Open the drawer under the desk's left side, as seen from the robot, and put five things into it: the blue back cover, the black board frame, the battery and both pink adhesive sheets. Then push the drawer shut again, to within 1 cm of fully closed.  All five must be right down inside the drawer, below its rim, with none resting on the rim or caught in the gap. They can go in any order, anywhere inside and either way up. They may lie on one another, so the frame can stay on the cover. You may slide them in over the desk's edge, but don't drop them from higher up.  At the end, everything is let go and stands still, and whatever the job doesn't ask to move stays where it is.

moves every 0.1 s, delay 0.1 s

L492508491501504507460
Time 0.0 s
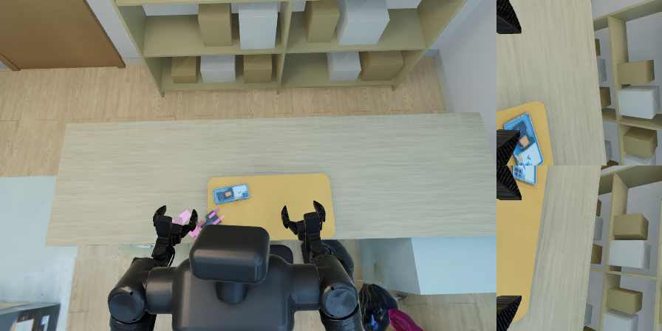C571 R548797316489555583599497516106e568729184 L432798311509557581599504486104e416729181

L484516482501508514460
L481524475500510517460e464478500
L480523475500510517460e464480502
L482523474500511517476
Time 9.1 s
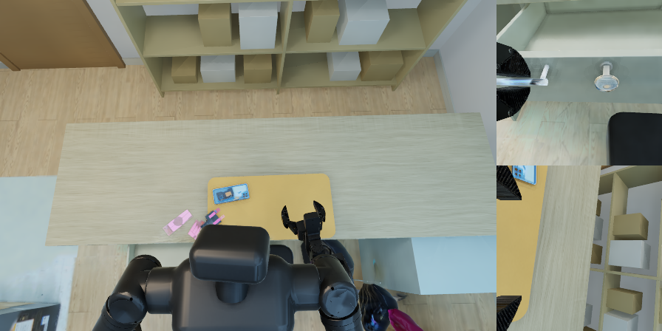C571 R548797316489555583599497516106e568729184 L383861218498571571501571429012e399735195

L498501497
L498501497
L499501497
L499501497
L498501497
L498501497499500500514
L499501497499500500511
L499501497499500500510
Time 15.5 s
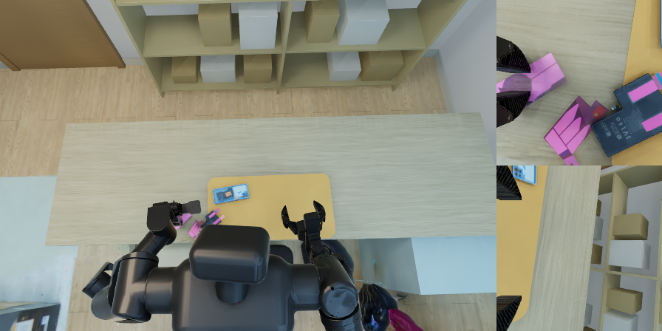C571 R548797316489555583599497516106e568729184 L420848306499600500516501401022e394752235

L500503501
L500503500
L500503500
L500502500
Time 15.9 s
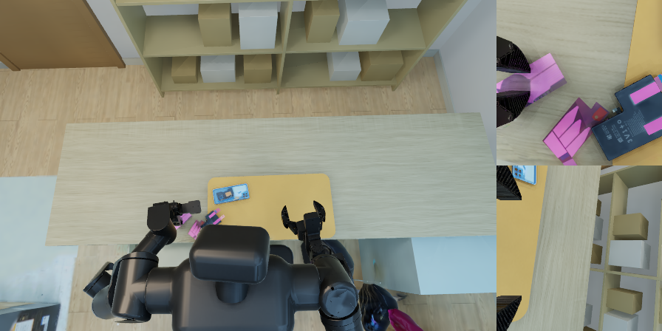C571 R548797316489555583599497516106e568729184 L420849307499600501516501401022e394752235

L500502500
L500500500
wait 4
L499501498
L498501497
L497502494
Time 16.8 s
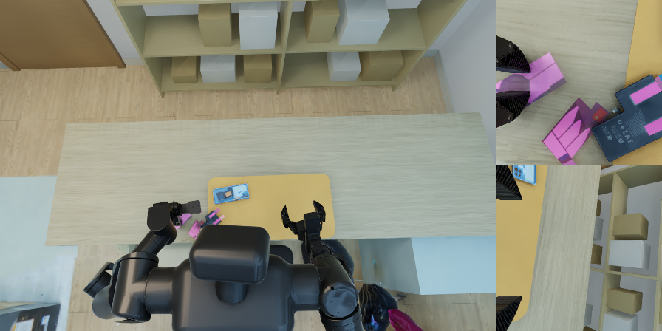C571 R548797316489555583599497516106e568729184 L420849307499600501516501401022e394752234

L495502491
L493503487
L491503484
L490503481498504500500
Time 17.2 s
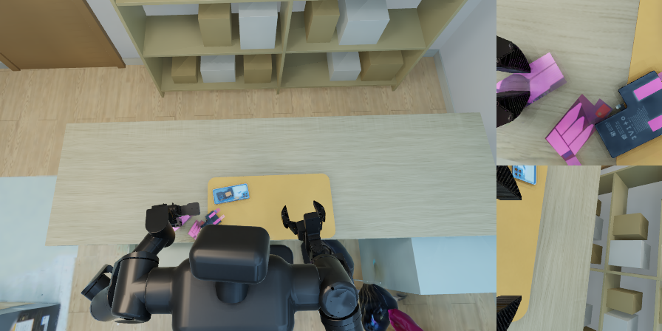C571 R548797316489555583599497516106e568729184 L419849305499600502516502401022e392750232

L489503478498509500500
L487503477498514501500
L487503476498518501500
L488503476498519501500
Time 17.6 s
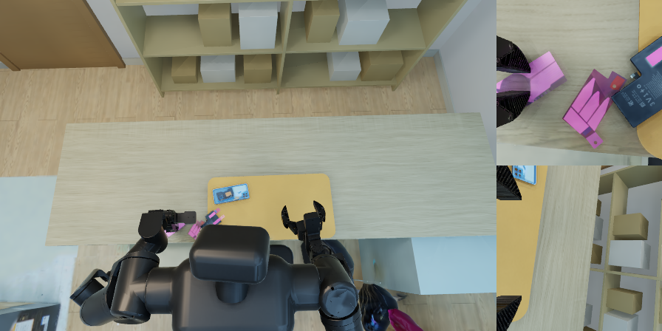C571 R548797316489555583599497516106e568729184 L415849299500600502497502400022e386745230

L488503475498519501500
L489503476498519501500
L488503475498519501500
L489503477498517501500
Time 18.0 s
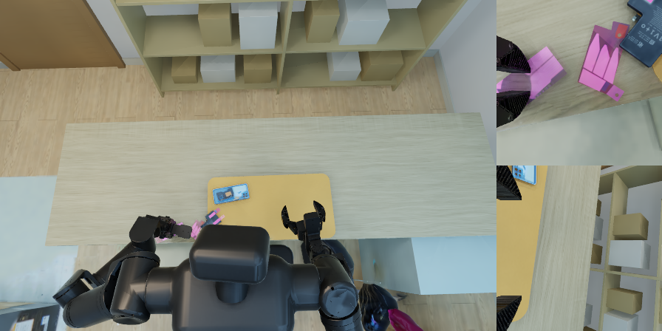C571 R548797316489555583599497516106e568729184 L412849292500600503470503405022e378737229

L490503478498515501500
L491502480498510500500
L491502480498506501500
L491502481498503501500
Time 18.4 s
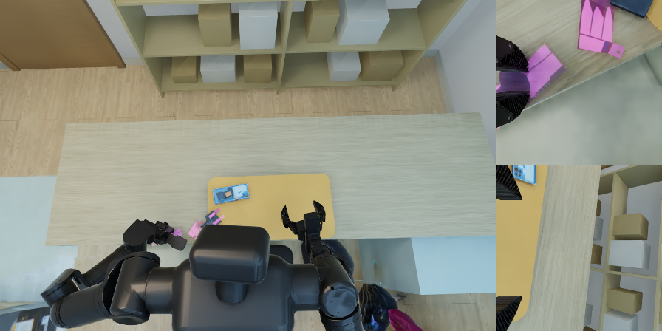C571 R548797316489555583599497516106e568729184 L409849286500600503456502410022e373731229

L491502481
L491502481
L491502481
L490502481
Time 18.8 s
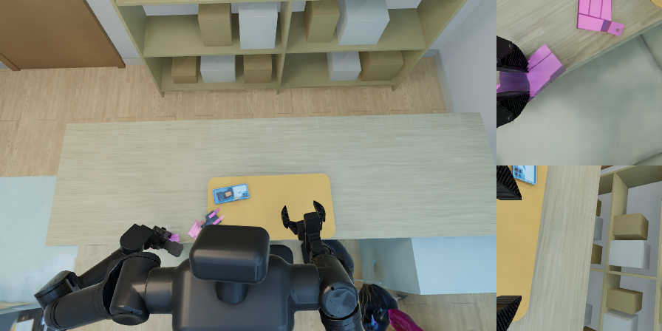C571 R548797316489555583599497516106e568729184 L406849281500600503455502411022e371727228

L490502481
L490502481
L490502481
L489502479
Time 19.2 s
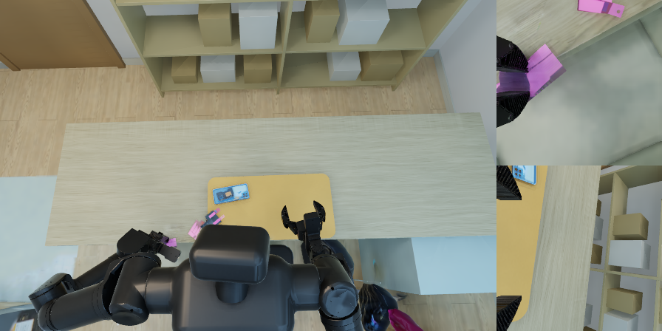C571 R548797316489555583599497516106e568729184 L404849277500600503455503411022e369724227

L489502479
L492502483
L493490488
L493478491
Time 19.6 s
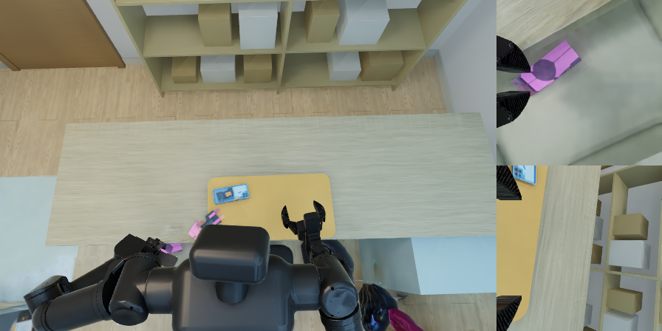C571 R548797316489555583599497516106e568729184 L401849270500600501455501411023e367720227

L495483495
L499494497
hold
hold
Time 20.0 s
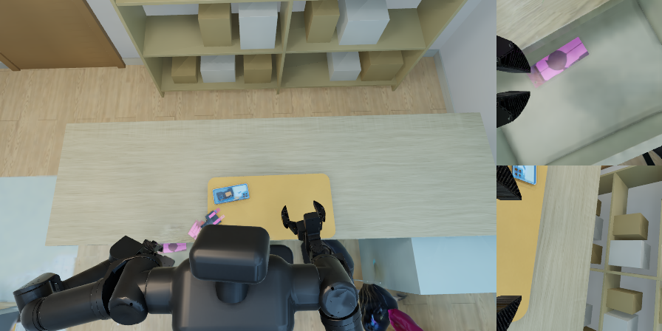C571 R548797316489555583599497516106e568729184 L400844268499600501455500411023e365714228

L499499502
L500499502
hold
hold
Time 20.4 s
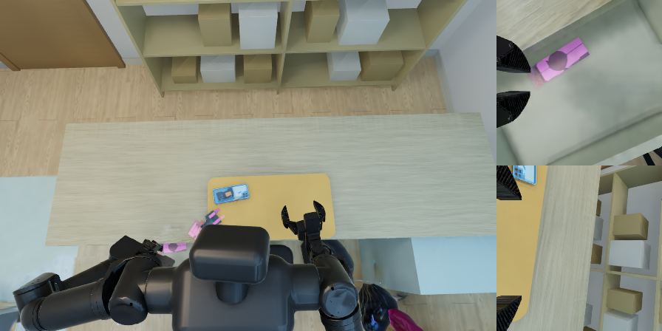C571 R548797316489555583599497516106e568729184 L400844269499600501455501411023e365716227

hold
L511500507500493500540
L523500514500487500540
L533500519501484499540
L533500519501484499535
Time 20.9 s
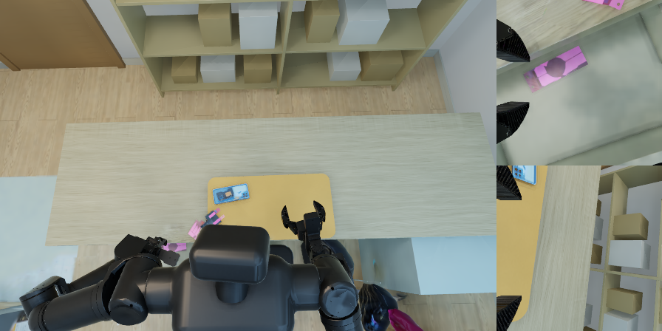C571 R548797316489555583599497516106e568729184 L406844273498600500469500405060e370722224

L533500518501484499524
L533500518501485499514
L533500518500485499506
L533500518500484499500
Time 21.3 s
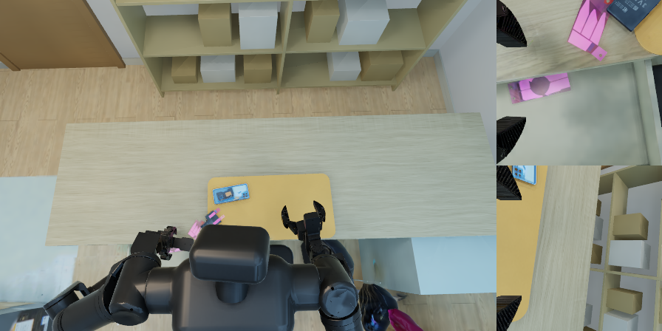C571 R548797316489555583599497516106e568729184 L418844280498600500491500400083e380736221

L532500519501484499500
L532501517500484499500
L532501517500485499500
L532501518500485499500
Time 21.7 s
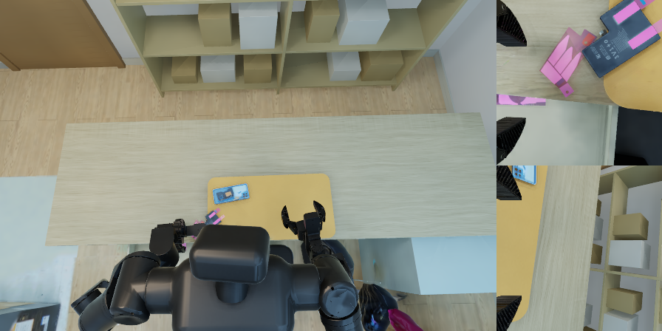C571 R548797316489555583599497516106e568729184 L430844287498600500514501401084e393748223

L532501517500485499500
L531501517500484500500
L532501517500484500500
L532500518500485499500
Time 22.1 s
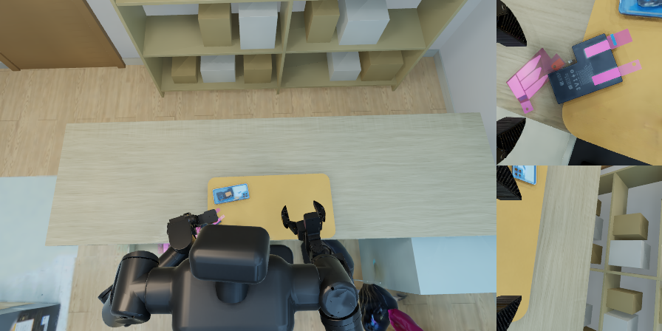C571 R548797316489555583599497516106e568729184 L441844294498600500537501407084e407757228

L529500516500487499500
L524501514500488500500
L520501510500491500500
L512500506500495500500
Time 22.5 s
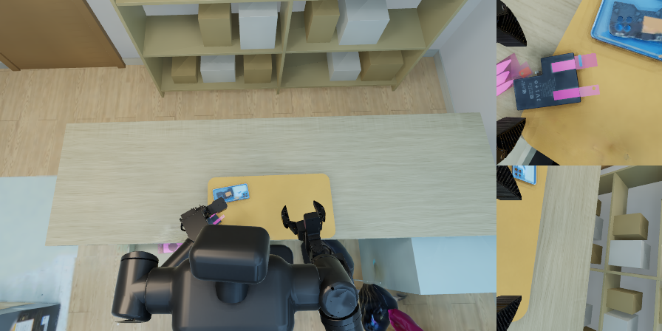C571 R548797316489555583599497516106e568729184 L451844300499600500552501415084e419762234

L510501504500496500500
L510501505500495500500
L511500505500496500500
L509500505500497500500
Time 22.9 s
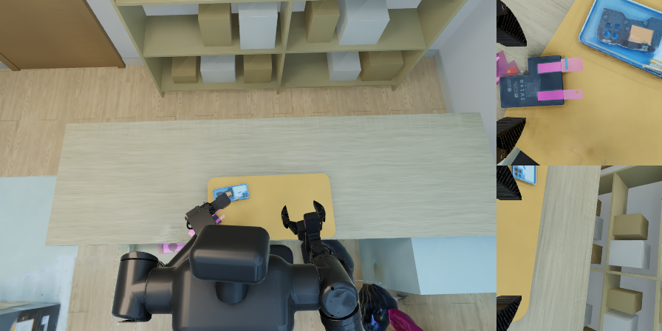C571 R548797316489555583599497516106e568729184 L454844302499600500557501418084e425763236

L508501503500497500500
L507501504500496500500
L507500504500496500500
L506500504e513501501
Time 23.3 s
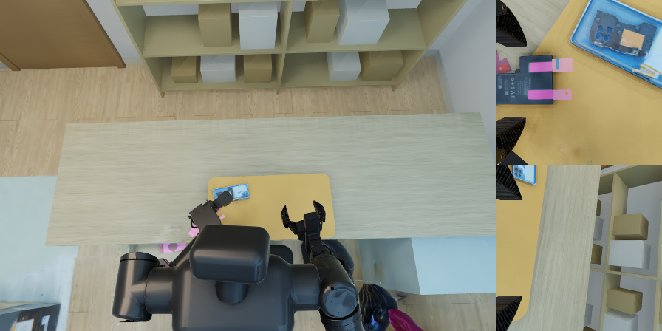C571 R548797316489555583599497516106e568729184 L457844304499600500562501421084e429764238

L504500502e509501499
L502501499
hold
hold
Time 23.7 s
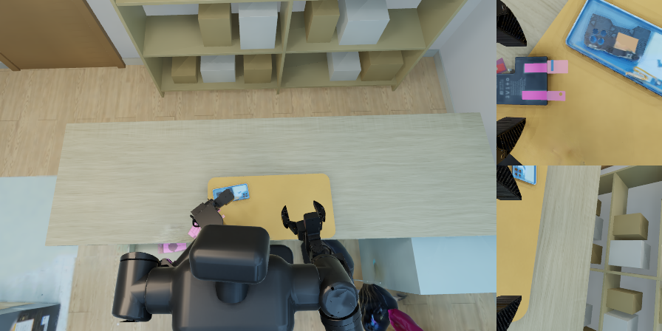C571 R548797316489555583599497516106e568729184 L457844304499600500562501422084e431764238

L500506500
L500509500
L500509499
L501508499
L500508500
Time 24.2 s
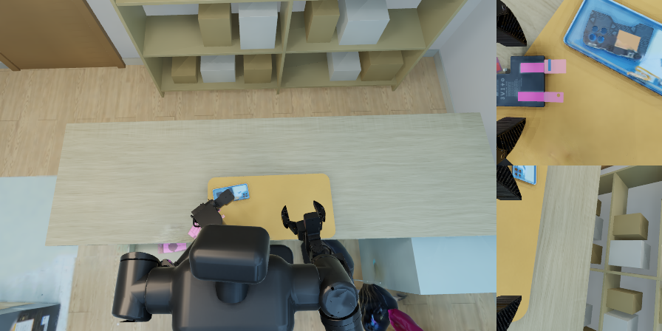C571 R548797316489555583599497516106e568729184 L458848305499600500562501421084e432764238

L500508500
L500508500
L501505499
L500502499e497500504
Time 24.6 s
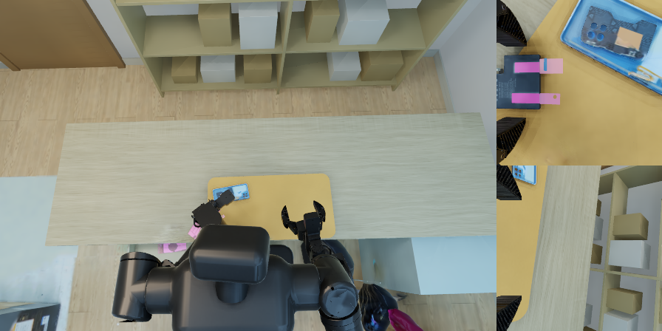C571 R548797316489555583599497516106e568729184 L457850305499600500562501422084e433764238

Le496500505
L499499502
hold
hold
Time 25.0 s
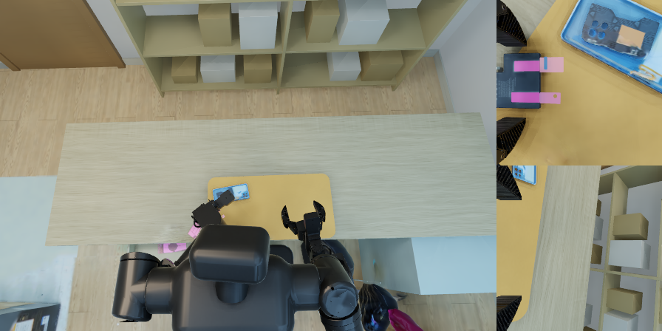C571 R548797316489555583599497516106e568729184 L457850305499600500562501422084e432764238

hold
hold
L500500500500499500460
L500500500500499500460
L500500500500500500460
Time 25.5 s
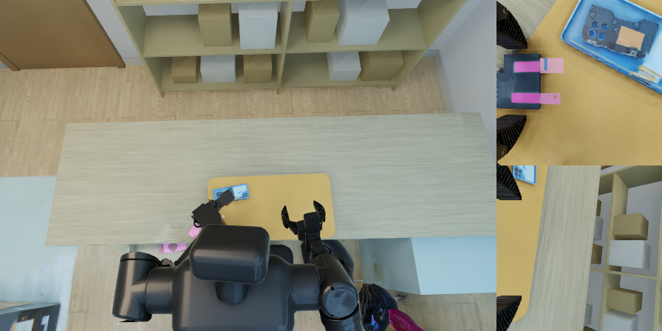C571 R548797316489555583599497516106e568729184 L458850305499600500563501422065e432764239

L500501500500500500460
L500501499499500500460
L500501499499500500460
L499485499
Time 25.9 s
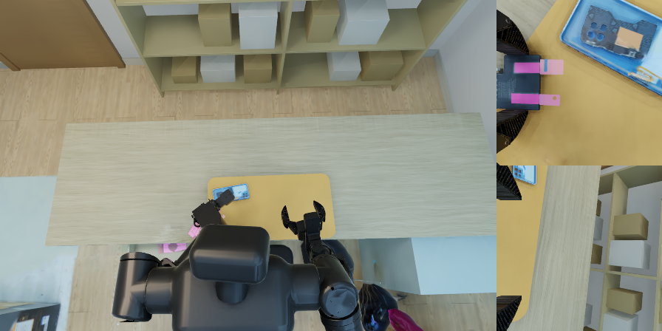C571 R548797316489555583599497516106e568729184 L457849304499600499563500422065e431764239

L500469499
L501476503
L502491504
hold
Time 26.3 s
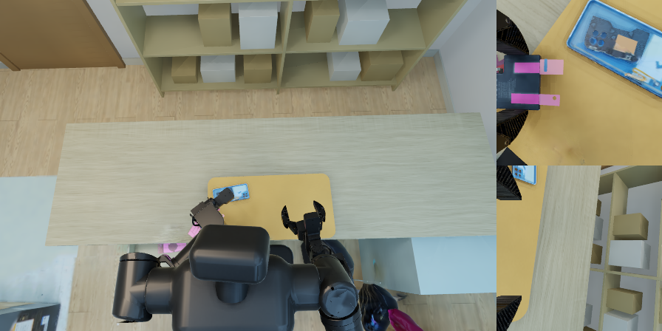C571 R548797316489555583599497516106e568729184 L458842304499600499562500422065e428764241

hold
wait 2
L489499492
L477499484
L469500478
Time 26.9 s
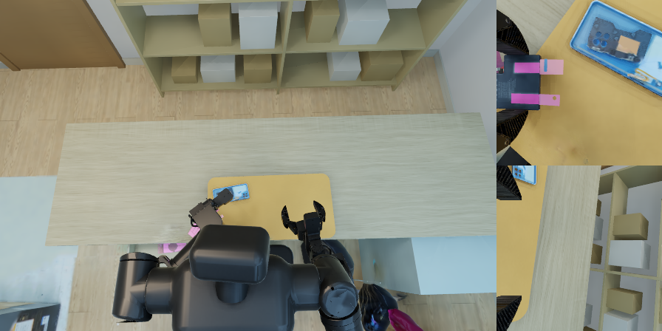C571 R548797316489555583599497516106e568729184 L453842302499600500562500422065e425763237

L470499478e486494467
L471499478500499500490e489493466
L471500476
L469500478
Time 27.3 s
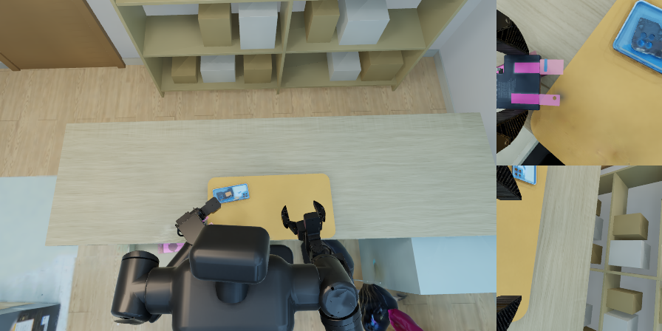C571 R548797316489555583599497516106e568729184 L442841293499600500563500422065e418760225

L469499479
L470499478
L470499478500499500490e489486471
L469499478e490485471
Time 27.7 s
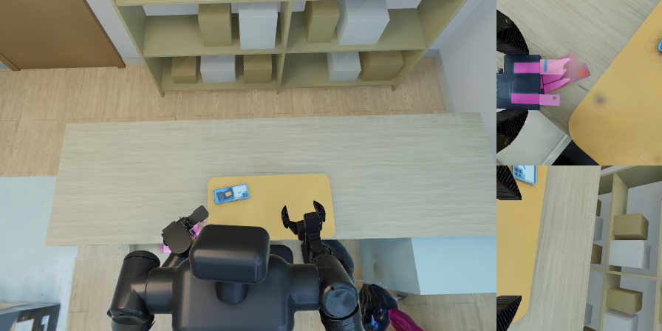C571 R548797316489555583599497516106e568729184 L431841285499600500563501422065e411755215

L469499477
L468499478
L469499478500499501490
L468498478
